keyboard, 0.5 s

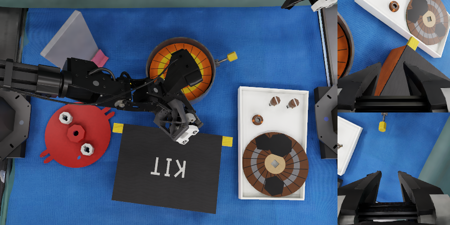R 220 548 357, -27 96 -11, -40 0 91, 25. L 48 664 133, 67 73 -8, 37 -43 -82, 33. Camera 792, -2 98 21, 100 2 0

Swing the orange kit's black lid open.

L> a116 r17 s38 k13 q16 l13 x1
